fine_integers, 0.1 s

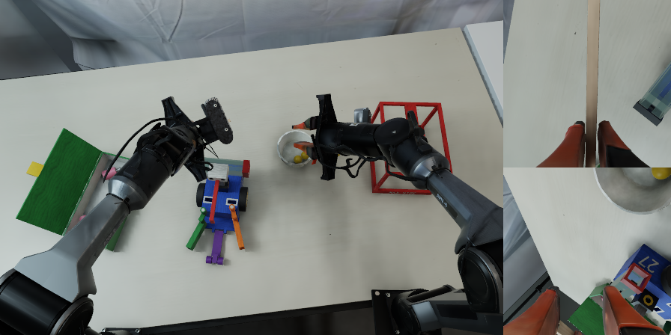R 358 -123 172, 48 59 -65, -82 4 -58, 22. L 381 97 183, 54 -5 -84, -82 -28 -50, 5. Camera 9 -5 867, 39 -1 -92, -12 -99 -4
35830,-12327,17215,-17404,14632,161,2209,38089,9670,18314,-21945,16752,-6871,543

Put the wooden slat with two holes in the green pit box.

35714,-12533,17302,-17358,14739,164,2278,35147,16571,17199,-24252,14703,-6692,0
